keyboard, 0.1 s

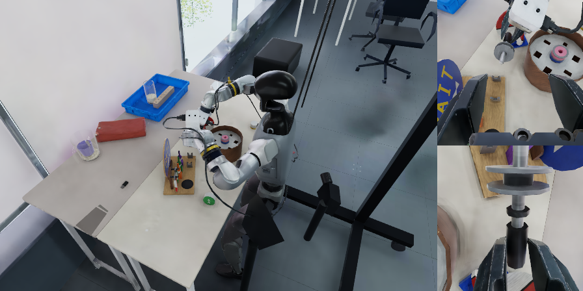R -97 845 948, -40 87 -30, -91 -34 24, 17. L -83 714 796, -1 58 81, 100 -2 3, 53. Camera 966, 1 70 71, 100 -1 0

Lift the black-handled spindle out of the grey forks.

R> d4 r4 w5 k4 e1 j1 x17
